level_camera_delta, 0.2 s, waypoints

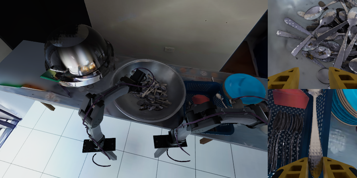R 551 758 307, 18 82 55, 97 -25 4, 14. L -1 801 533, 11 84 53, 98 -2 -18, 33. Camera 961, -2 84 54, 100 2 0

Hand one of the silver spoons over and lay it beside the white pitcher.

R503504485506499508486 L515496501506508494501
